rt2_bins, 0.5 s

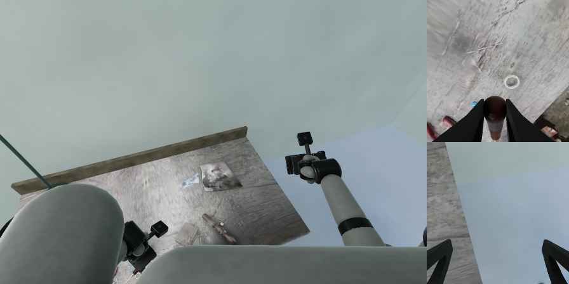R 582 -278 220, 71 -13 -69, 3 -98 21, 89. L 274 288 64, -1 -1 -100, -62 -78 1, 21. Base. Camera 65 60 848, 70 0 -71, 1 -100 1

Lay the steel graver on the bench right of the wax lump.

0 128 128 128 128 128 128 2 143 90 131 131 125 98 215 128 128 128
